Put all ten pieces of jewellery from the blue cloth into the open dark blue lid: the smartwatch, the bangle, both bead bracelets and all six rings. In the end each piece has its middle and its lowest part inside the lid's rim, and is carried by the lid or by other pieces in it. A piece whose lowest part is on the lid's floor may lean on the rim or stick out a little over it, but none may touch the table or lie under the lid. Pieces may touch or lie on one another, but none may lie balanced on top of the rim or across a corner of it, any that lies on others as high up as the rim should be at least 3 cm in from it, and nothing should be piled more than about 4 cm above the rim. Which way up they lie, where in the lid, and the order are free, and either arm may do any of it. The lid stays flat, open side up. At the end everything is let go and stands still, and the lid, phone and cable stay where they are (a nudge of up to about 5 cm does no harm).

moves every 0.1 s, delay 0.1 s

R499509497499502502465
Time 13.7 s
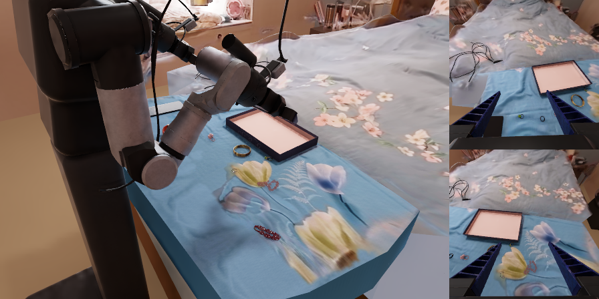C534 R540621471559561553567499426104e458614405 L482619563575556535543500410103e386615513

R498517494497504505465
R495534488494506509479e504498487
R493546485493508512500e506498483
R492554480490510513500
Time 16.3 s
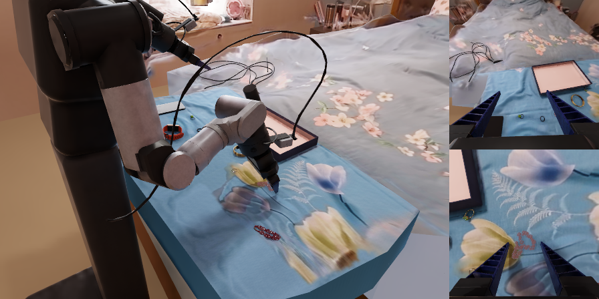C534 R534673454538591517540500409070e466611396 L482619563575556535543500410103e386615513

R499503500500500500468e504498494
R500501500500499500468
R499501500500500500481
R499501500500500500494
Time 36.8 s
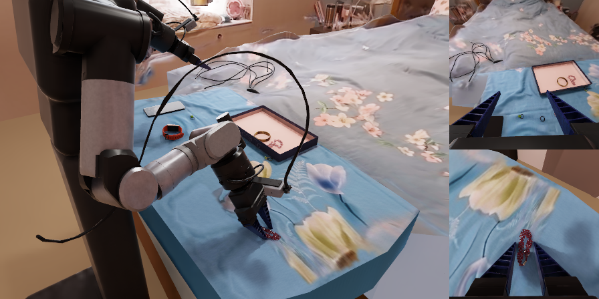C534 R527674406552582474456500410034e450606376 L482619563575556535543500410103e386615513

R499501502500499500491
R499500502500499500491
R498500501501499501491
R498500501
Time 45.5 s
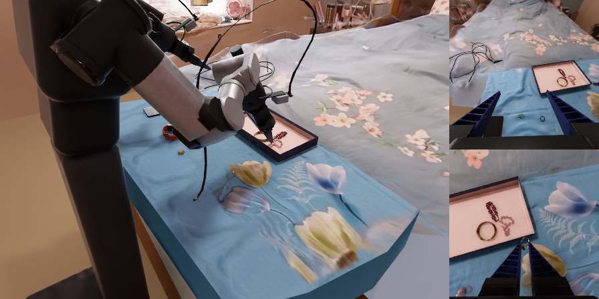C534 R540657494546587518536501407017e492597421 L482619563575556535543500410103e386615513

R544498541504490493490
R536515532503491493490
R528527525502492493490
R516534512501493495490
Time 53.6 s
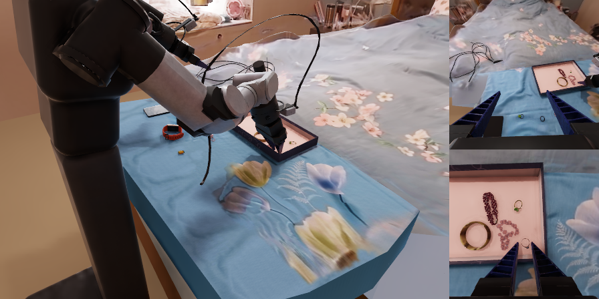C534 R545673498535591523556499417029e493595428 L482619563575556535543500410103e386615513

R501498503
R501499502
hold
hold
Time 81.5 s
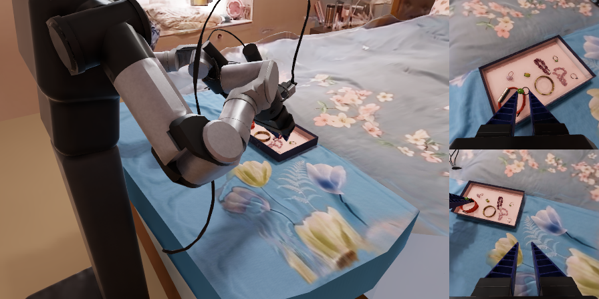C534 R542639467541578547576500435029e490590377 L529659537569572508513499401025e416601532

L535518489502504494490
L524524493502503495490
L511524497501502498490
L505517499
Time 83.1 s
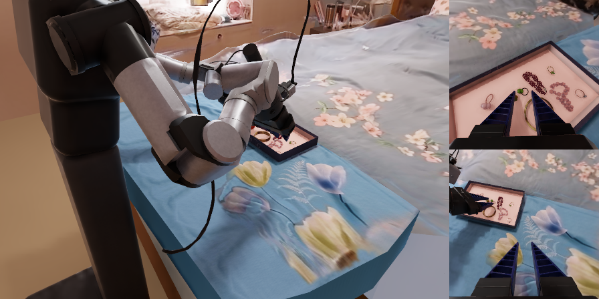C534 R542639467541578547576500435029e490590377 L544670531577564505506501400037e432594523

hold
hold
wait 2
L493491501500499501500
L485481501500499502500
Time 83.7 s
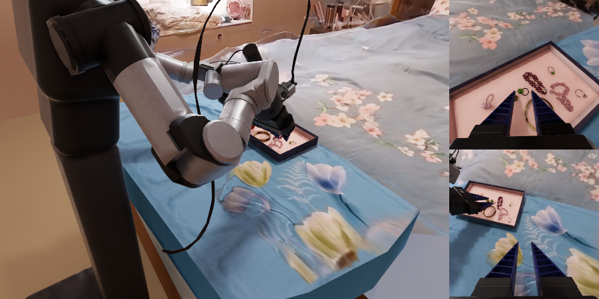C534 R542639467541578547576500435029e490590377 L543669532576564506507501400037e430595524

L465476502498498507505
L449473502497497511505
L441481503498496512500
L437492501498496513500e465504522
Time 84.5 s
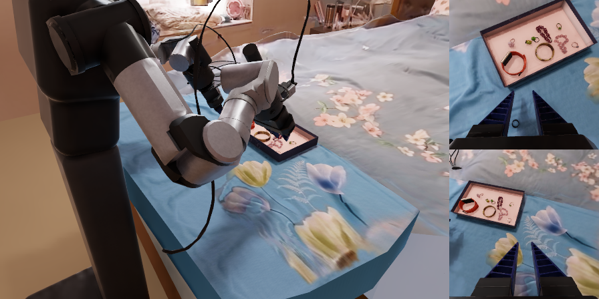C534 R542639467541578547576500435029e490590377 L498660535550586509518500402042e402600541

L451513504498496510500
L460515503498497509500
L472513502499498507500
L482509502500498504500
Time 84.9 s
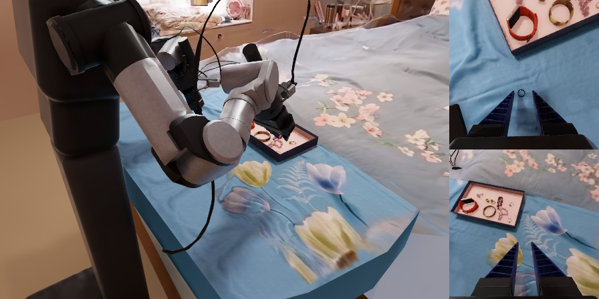C534 R542639467541578547576500435029e490590377 L478666537535593508523500403042e393601544

L490505501
L496503501
hold
hold
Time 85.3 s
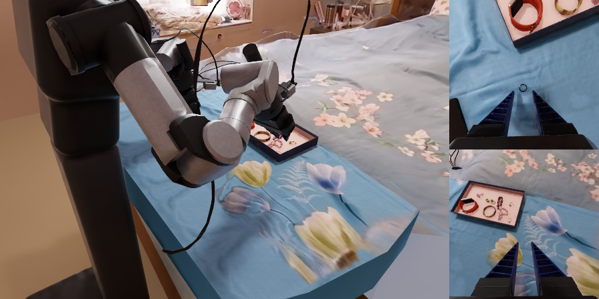C534 R542639467541578547576500435029e490590377 L476667537534594509524500403042e392601544

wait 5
L500506500
L499510500
L499511499
L500509499
L500507499
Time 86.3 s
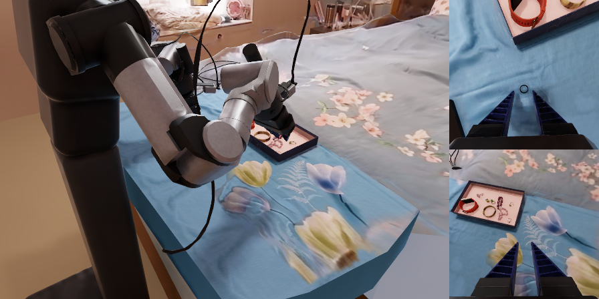C534 R542639467541578547576500435029e490590377 L475671537533594509524501403042e391602543

L499506500
L500506500
L500507499
L500506499
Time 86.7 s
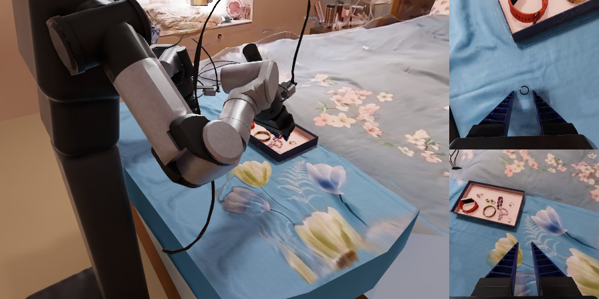C534 R542639467541578547576500435029e490590377 L475674537533594509524501403042e391602542

L500503499499500500469
L500501500499500500469
L499500501500500500482
L499500500500500500491
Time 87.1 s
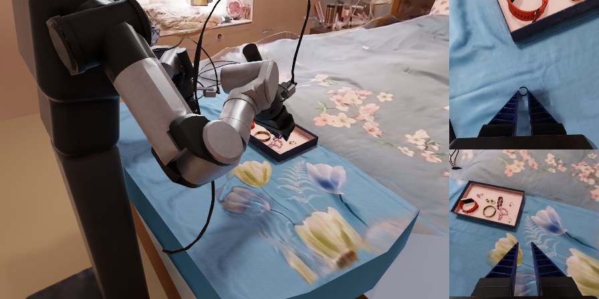C534 R542639467541578547576500435029e490590377 L475674537534594508524500403020e391602542

L499500500500500500491
L500500500500500500491
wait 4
L505491500
L510481501500501499490
L531467502501506492490
L545460504501509488490
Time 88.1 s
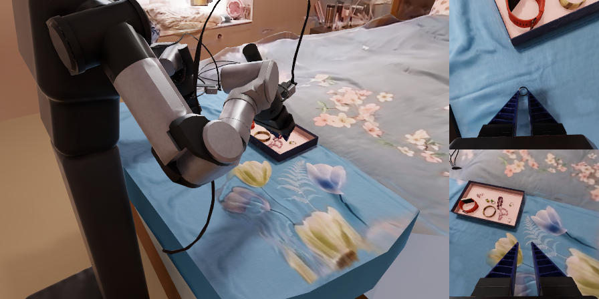C534 R542639467541578547576500435029e490590377 L478670537535593508521500402020e393601543

L558470504501509487490
L565484506501509487490
L566494504501509487490
L565498506501509488490
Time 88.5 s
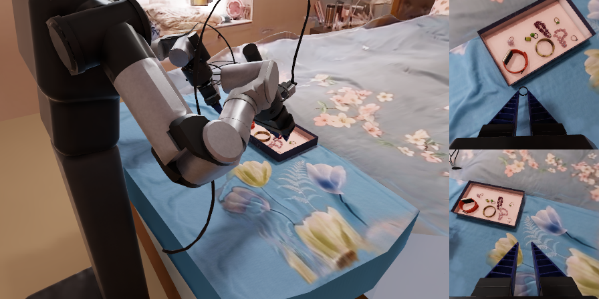C534 R542639467541578547576500435029e490590377 L503660538553585502507499400020e404598544

L561504504500509489490
L558508506501508489490e539493482
L542517504501506491490e532495481
L529523504500504493490
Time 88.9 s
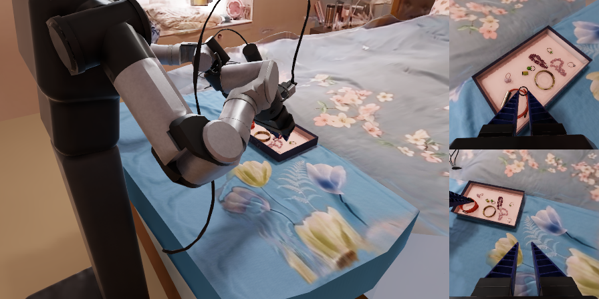C534 R542639467541578547576500435029e490590377 L530663539569573494491500400020e419595537

L515523504500502497490
L508517502
L504507501500500500514
L502500500500500499513
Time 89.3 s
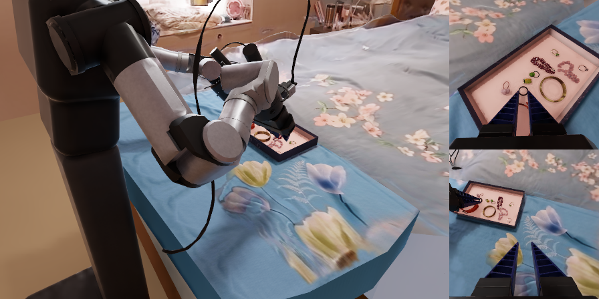C534 R542639467541578547576500435029e490590377 L534670540570571492489500401022e426593533

L502498500500500499508
hold
hold
L502498499
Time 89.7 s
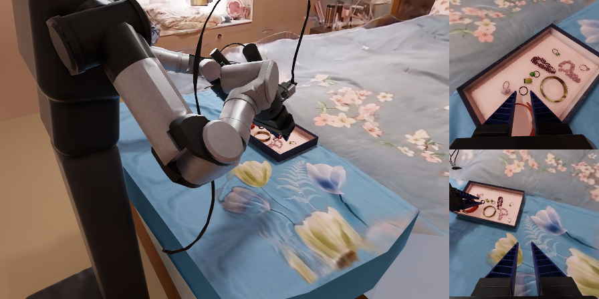C534 R542639467541578547576500435029e490590377 L534670541570571493489501401032e427593533

L502498499
hold
hold
hold
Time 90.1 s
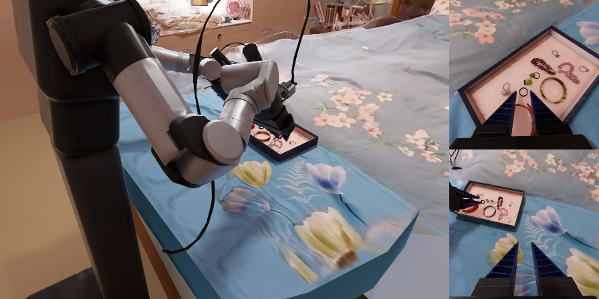C534 R542639467541578547576500435029e490590377 L535670540571570493489501401032e427593533

hold
L499491500
L499482500
L494465501
L488454500
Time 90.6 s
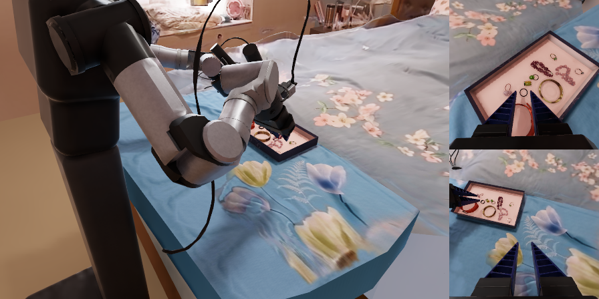C534 R542639467541578547576500435029e490590377 L534664541570571493490500401032e424593536

L481453501
L475458501
L473469502
L477475501
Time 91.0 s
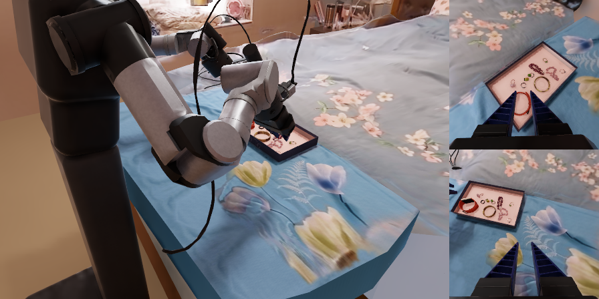C534 R542639467541578547576500435029e490590377 L525646541570571492489500401032e413593545

L482484501
L488489501
L493496500
L498499500
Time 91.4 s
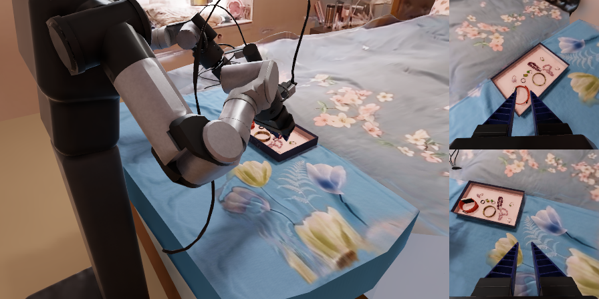C534 R542639467541578547576500435029e490590377 L519640542571570492489500401032e406592549

hold
hold
hold
hold
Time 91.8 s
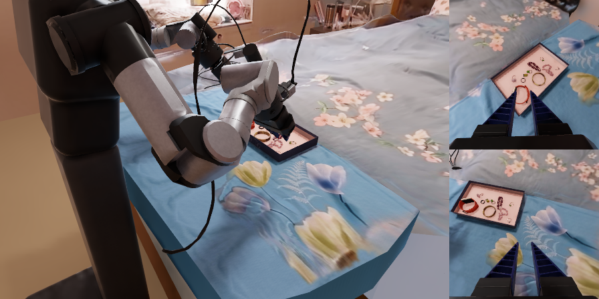C534 R542639467541578547576500435029e490590377 L519640542571570492489500401032e406592549

hold
hold
hold
hold
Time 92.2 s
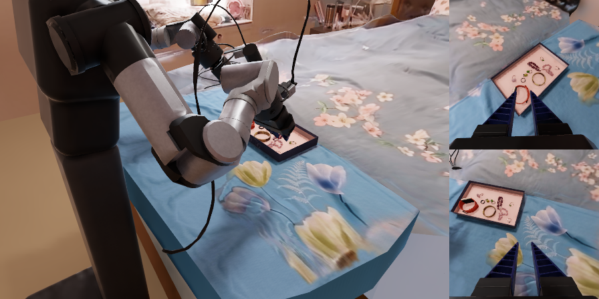C534 R542639467541578547576500435029e490590377 L519640542571570492489500401032e406592549

hold
hold
hold
hold
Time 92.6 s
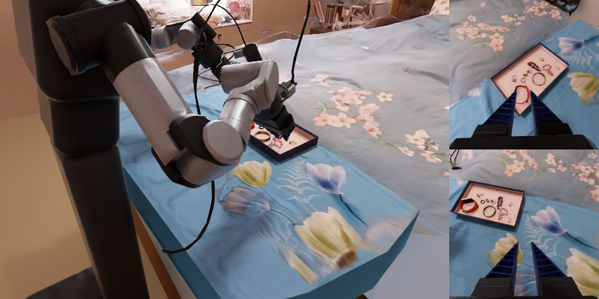C534 R542639467541578547576500435029e490590377 L519640542571570492489500401032e406592549

done
